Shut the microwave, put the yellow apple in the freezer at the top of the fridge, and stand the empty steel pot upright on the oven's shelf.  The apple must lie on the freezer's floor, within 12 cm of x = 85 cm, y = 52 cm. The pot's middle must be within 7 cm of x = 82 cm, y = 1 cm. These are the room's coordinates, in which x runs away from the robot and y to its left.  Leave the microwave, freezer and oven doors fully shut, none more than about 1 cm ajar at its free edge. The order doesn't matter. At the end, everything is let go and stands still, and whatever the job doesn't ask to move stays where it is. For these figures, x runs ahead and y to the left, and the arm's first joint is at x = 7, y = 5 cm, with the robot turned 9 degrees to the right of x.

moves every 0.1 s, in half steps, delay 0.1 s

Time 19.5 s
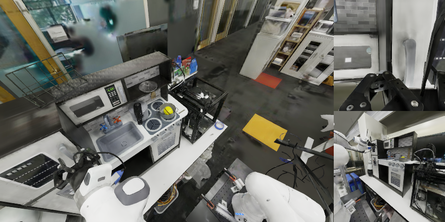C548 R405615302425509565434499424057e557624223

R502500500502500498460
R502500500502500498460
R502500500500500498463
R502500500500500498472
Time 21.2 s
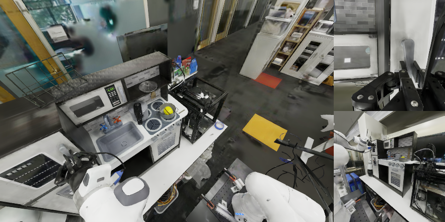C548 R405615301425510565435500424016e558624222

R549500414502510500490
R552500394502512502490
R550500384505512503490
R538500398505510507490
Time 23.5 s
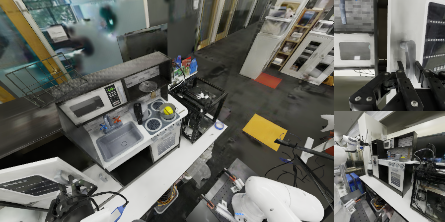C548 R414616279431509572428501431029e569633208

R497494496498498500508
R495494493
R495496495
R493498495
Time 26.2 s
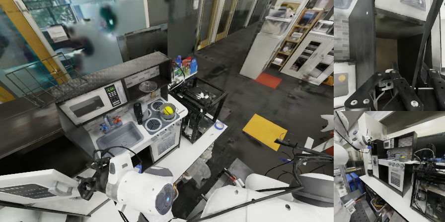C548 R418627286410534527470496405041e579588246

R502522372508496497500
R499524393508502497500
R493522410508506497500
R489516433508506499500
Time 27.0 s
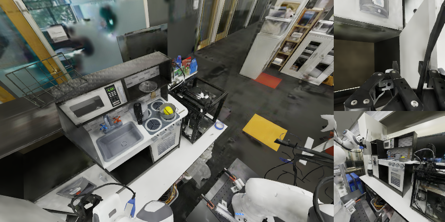C548 R416629257409535522475497403041e582593233

R499510504506506499500
R499510504506506499500
R498512502506504499500
R500510498506504499500
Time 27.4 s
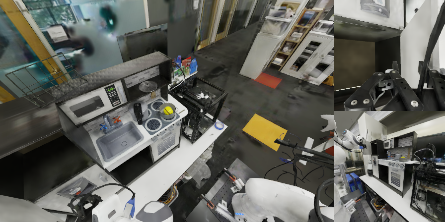C548 R416629257409535524474498403041e582594231

R500508498
hold
hold
hold
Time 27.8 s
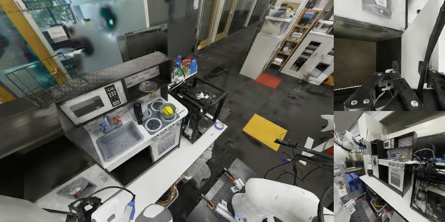C548 R416630257410535526472500404041e582596229

hold
hold
hold
hold
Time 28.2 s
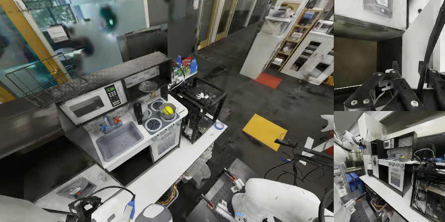C548 R416630257410534527472501404041e582596228

hold
R521500519497502492538
R540500541494506487538
R573500575491508477534
R598506595488510469526
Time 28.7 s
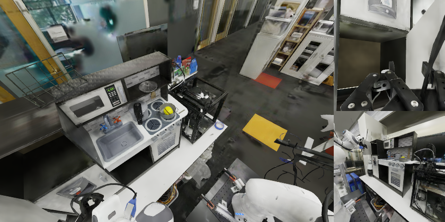C548 R418629261412537530468501405056e584595229

R614518619485506462518
R617534629482502456509
R608548638479496452500
R598560640477494451500
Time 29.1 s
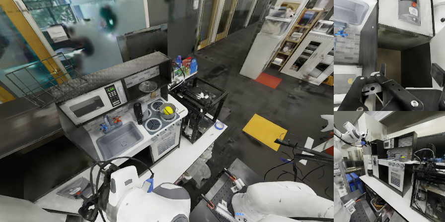C548 R434624281422551536459500409079e595586238

R588564639475492451500
R584562638475492453500
R581554634477492455500
R577542633480492458500
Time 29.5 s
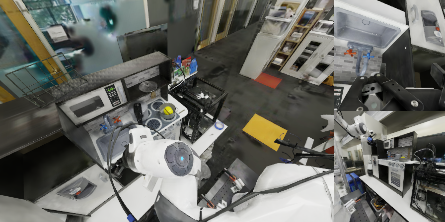C548 R449629307437572530456498410079e602579254

R575536633480494460500
R575534635481494462500
R574538639481494464500
R571540644481496464500
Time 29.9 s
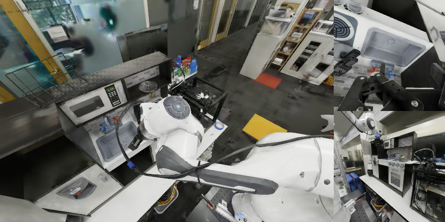C548 R463633329453585523454499411079e602577263

R571544650483496466500
R570546656485496468500
R571550660486496470500
R573554661486498472500
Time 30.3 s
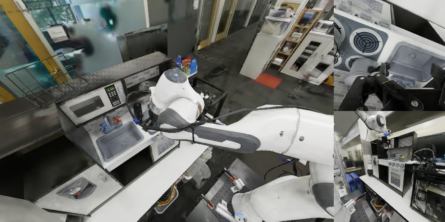C548 R477637351468593515452498413079e599577275

R573558661488498471500
R571560662488498473500
R569560658488498475500
R569560658488498475500
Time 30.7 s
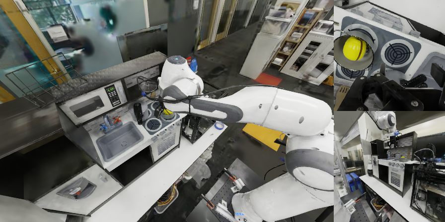C548 R490643375480598510448498414079e595580291

R560556643491496479500
R550552628491496481500
R534544600494496485500
R523536578496494486500
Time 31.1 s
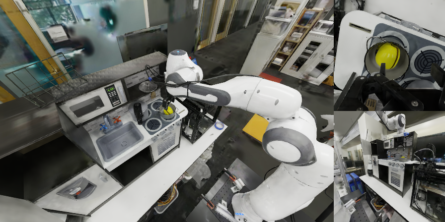C548 R501649395490599504446498416079e592586305

R509526549499494490500
R500520528501492492500
R496518515501492494500
R497518508501492494500
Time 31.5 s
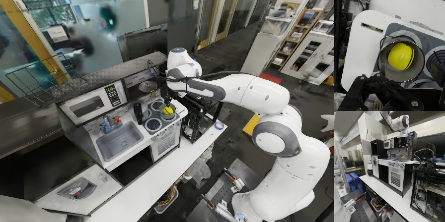C548 R504650402492600502446498416079e591590312

R499520508501492494500
R499522508501494494500
R499520508501494496500
R499516506
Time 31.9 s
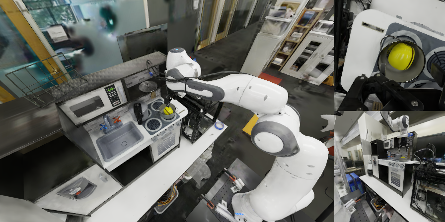C548 R504651402493600502447499415079e590590313

R499506506
R501500504
R500496502
hold
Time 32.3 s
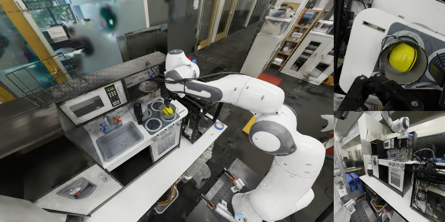C548 R503653403494600502449499414079e589591314

hold
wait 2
R491524505502510500500
R481550511502516500500
R478568513500518500500
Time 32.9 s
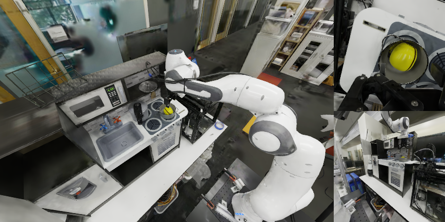C548 R503653404494600503448499415079e589592314

R477580511500518500500
R483576508500514500500
R491566505500510500500
R496556503502508500500
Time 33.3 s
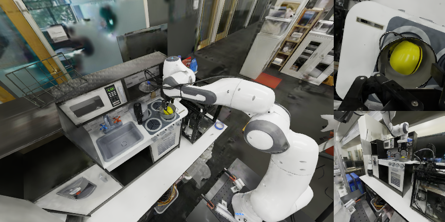C548 R500663405495600503444499417079e587594317

R498550500502508500500
R498546498502506500500
R497546496502506500500
R498544498502506500500
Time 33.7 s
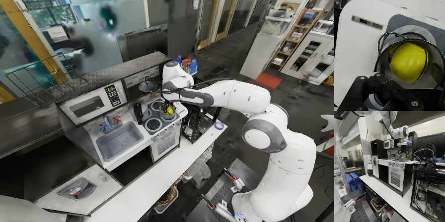C548 R500670406495600503443499418079e587595318

R500544498502506500500
R500534498502508500500
R500524498502508500500
R500514498502506502500
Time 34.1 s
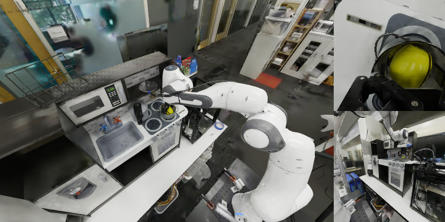C548 R499675406495600503443499418079e586595318

R501510496500506500500
R501510496500506500500
R501510496500506500500
R503510495
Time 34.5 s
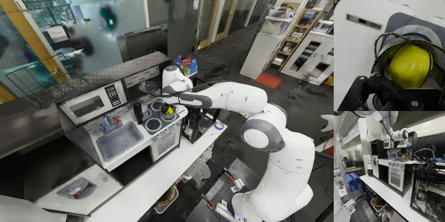C548 R499675406495600503443500418079e586595318

R503510495
R505510495
R507510493
R507510493500502498460
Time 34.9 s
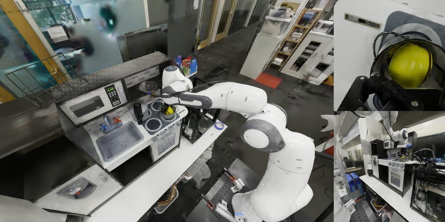C548 R498675406494600504442500419079e586595318

R507508493500502498460
R507508493498500498460
R509508493498500498460
R507510493498500498460
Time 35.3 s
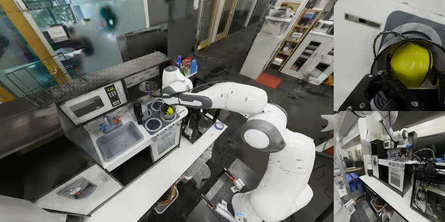C548 R498675406494600504441500419062e586595318

R507510493498500498460
R507510493498500498460
R507510493
R507510493
R507510493
R507510493
R507510493
R507510493
R507490493
R507470493
R507432491
R505396491
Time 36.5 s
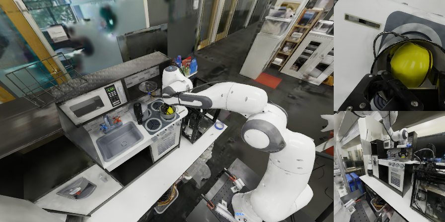C548 R499675406495600504441500419062e586595318

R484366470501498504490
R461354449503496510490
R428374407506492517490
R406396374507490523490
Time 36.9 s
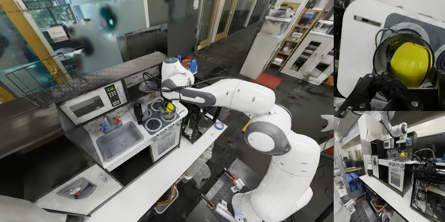C548 R497659403494600507442502419057e587592314

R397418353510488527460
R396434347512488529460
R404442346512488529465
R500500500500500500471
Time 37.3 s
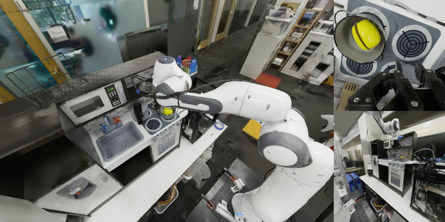C548 R479647384480597512447500415025e588586303

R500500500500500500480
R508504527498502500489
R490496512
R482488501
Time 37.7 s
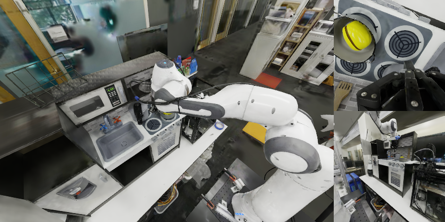C548 R479648381481597514446501416000e589584300

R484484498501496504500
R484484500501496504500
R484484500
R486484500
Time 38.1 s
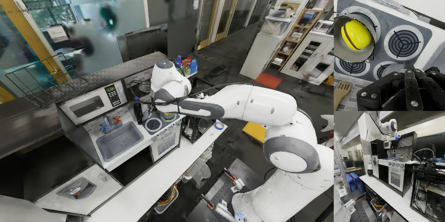C548 R479648381480597514446501416000e588585300

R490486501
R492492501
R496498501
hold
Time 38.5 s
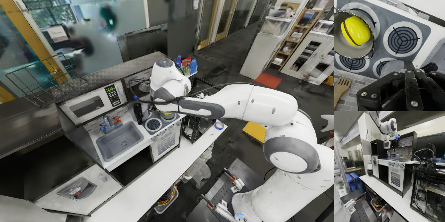C548 R477646381479597514447501415000e588585300

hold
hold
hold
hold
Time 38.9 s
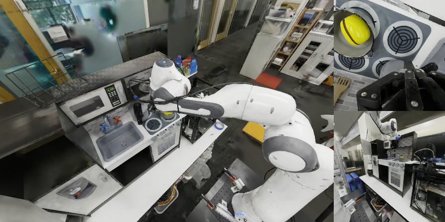C548 R477647381479597514448501415000e588585300

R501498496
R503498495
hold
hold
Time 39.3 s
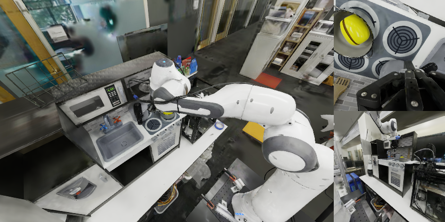C548 R477647381479597514448501415000e588585301

hold
hold
R523504521497490496540
R544510540497482492540
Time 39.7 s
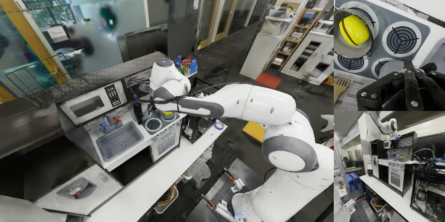C548 R477647381479597513448500414002e588585301

R573520573494470487540
R590528594492464485540
R591532600490462485540
R582532598490462485540
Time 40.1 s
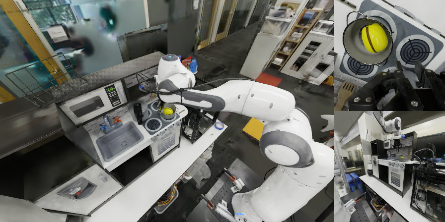C548 R489649390485599507461501408033e589586305

R559526577492468489533
R539518559495476491525
R517510536497486494517
R503504522501492496508
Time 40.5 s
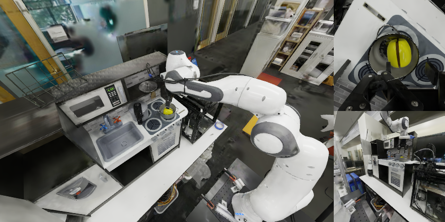C548 R500653401489599500476497403066e589590312

R498500514
R497500510
R499502508
R499504508
